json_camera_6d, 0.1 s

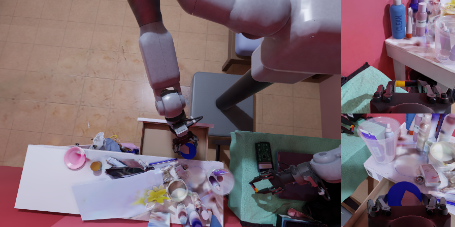R 83 177 770, 30 68 67, -89 46 -8, 75. L 379 335 752, -64 53 55, -55 -82 15, 48. Camera 879, 0 -16 -99
{"right": {"position": [0.083, 0.177, 0.770], "rotation": [0.357, 0.567, -0.742, -0.886, 0.458, -0.077], "gripper": 0.075}, "left": {"position": [0.379, 0.335, 0.752], "rotation": [-0.533, 0.203, -0.821, -0.550, -0.820, 0.154], "gripper": 0.048}}

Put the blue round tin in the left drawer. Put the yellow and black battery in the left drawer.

{"right": {"position": [0.068, 0.164, 0.775], "rotation": [0.275, 0.604, -0.748, -0.934, 0.351, -0.060], "gripper": 0.064}, "left": {"position": [0.368, 0.306, 0.754], "rotation": [-0.583, 0.139, -0.800, -0.439, -0.883, 0.167], "gripper": 0.036}}
